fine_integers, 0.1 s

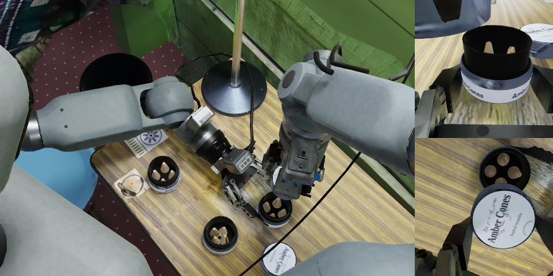R 399 -166 84, 1 0 -100, -31 95 -1, 60. L 360 -171 14, -16 -95 -27, -98 17 -1, 62. Camera 22 -237 960, 37 25 -89, 55 -83 0
39921,-16562,8379,-4922,30943,-66,6039,35964,-17072,1385,12561,-15039,9623,6181

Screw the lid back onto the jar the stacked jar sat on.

39201,-15871,7983,-5756,30888,17,5014,35967,-17063,1379,12571,-15045,9615,5118
